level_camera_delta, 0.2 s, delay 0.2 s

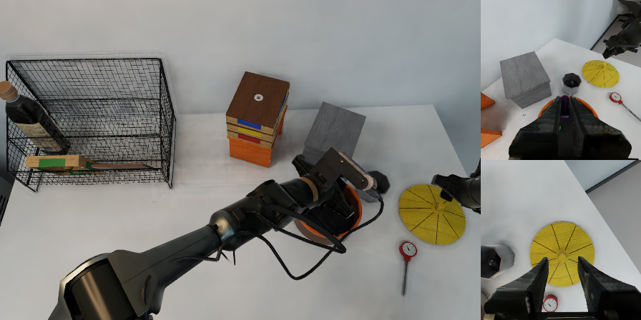R 476 680 301, 17 93 32, 89 0 -46, 40. L 199 594 304, 67 56 49, 59 0 -80, 10. Camera 792, 0 87 50, 100 0 0

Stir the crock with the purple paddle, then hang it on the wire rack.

R500500500500500500499 L478501507491498512490
